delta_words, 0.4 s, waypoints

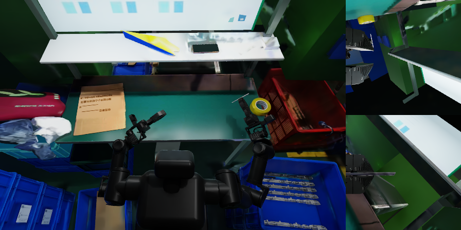R 445 983 694, -30 -11 95, 72 63 30, 6. L -55 980 593, 83 -31 47, -15 -93 -35, 27. Camera 1182, 0 86 51, 100 0 0

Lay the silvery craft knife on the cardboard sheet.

R left 227 up 26 away 22 tipnear 8 ccw 25 tipleft 12 close 6 L right 0 tipaway 0 close 1
